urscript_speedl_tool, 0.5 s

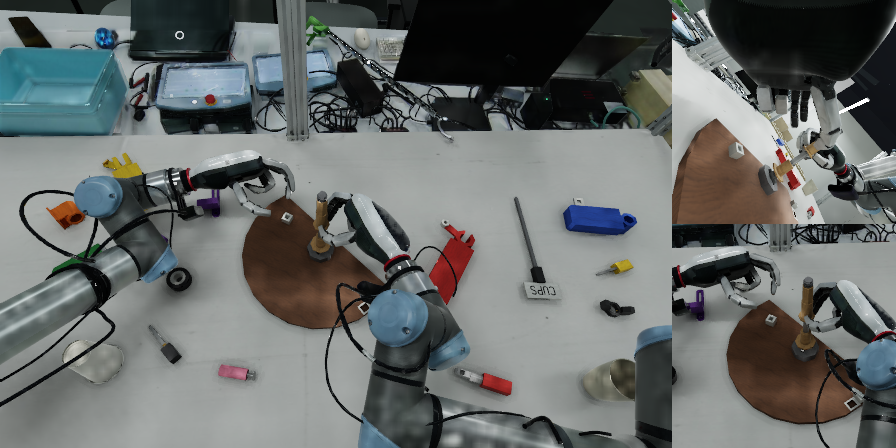R 10 688 408, -95 25 17, 17 -2 99, 24, tips -29 115 188, -30 154 189, -52 159 185, -19 106 114, -62 116 85. L -95 682 461, 69 -24 -69, -67 15 -73, 62, tips -66 -92 182, -64 -172 185, -84 -159 173, -37 -102 119, -79 -117 77. Camera 844, 4 86 50, 100 -5 0

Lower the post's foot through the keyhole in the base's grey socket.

speedl(in_tool([-0.009, 0.000, 0.002, 0.00, 0.00, 0.00]), a=5) # right
rq_move(255) # right
set_thumb([0.000, 0.000, 0.000]) # right
set_index([0.000, 0.000, 0.000]) # right
set_middle([0.000, 0.000, 0.000]) # right
set_ring([0.000, 0.000, 0.000]) # right
set_little([0.000, 0.000, 0.000]) # right
speedl(in_tool([0.000, 0.000, 0.000, 0.00, 0.00, 0.00]), a=5) # left
rq_move(110) # left
set_thumb([0.000, 0.000, 0.000]) # left
set_index([0.000, 0.000, 0.000]) # left
set_middle([0.000, 0.000, 0.000]) # left
set_ring([0.000, 0.000, 0.000]) # left
set_little([0.000, 0.000, 0.000]) # left
